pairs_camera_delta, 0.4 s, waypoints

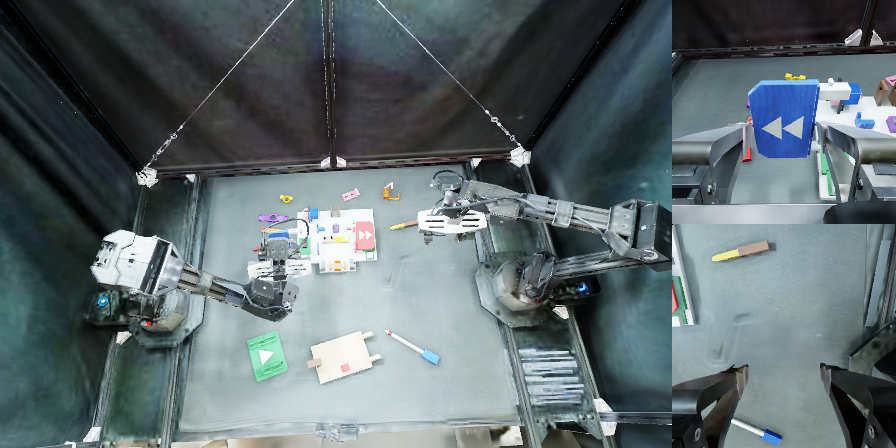R 264 43 955, 2 43 90, 100 -1 -1, 62. L -148 50 1004, -12 -64 76, 99 -7 9, 52. Camera 1036, -2 -43 -90

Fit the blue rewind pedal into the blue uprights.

R: position x=+0 y=+0 z=+0 grip=+1 | L: position x=+26 y=+18 z=+31 rotation rx=+8.2 ry=+3.4 rz=+2.3 grip=-6
